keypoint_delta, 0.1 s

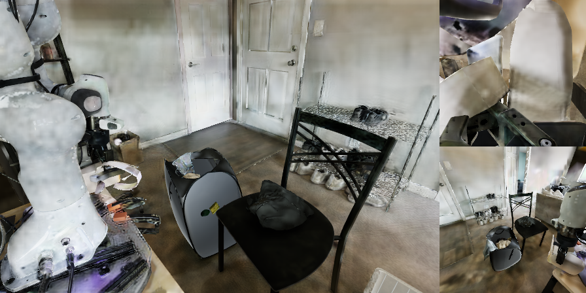R -462 449 711, -10 99 -13, -80 0 59, 78. Camera 479, -1 45 89, 100 3 0

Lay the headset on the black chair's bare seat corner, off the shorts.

R500501499504501499497501505
